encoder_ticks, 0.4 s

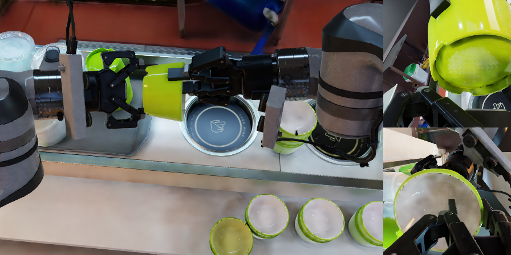R joints 17 -19 2 -136 90 108 -26, 402 28 498, -4 99 -15, 1 15 99, 36. L joints -23 -33 6 -152 -91 133 -19, 428 73 436, 34 -90 -29, -70 -4 -71, 82. Camera 57 -27 961, 48 4 -88, 8 -100 0
2245,1827,2067,497,3075,3280,1752,36,1783,1677,2116,324,1015,3564,1836,82

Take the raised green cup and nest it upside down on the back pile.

2245,1826,2067,502,3077,3284,1750,35,1786,1679,2118,321,1026,3562,1835,43
